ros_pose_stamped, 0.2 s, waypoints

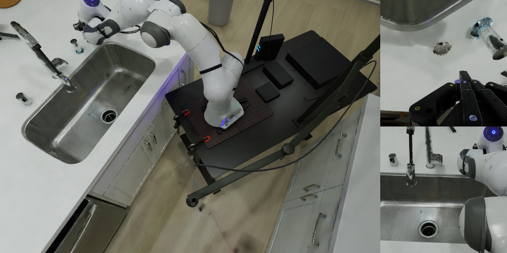R 445 -762 332, 27 -55 -79, 96 13 24, 0. Camera 414 448 1230, -21 -38 -90, -88 48 0
pose: {position: {x: 0.4446, y: -0.7624, z: 0.3318}, orientation: {x: 0.650, y: 0.687, z: -0.113, w: 0.306}}
gripper: {position: 0.0000}

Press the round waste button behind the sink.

pose: {position: {x: 0.4466, y: -0.7881, z: 0.3070}, orientation: {x: 0.692, y: 0.649, z: -0.095, w: 0.303}}
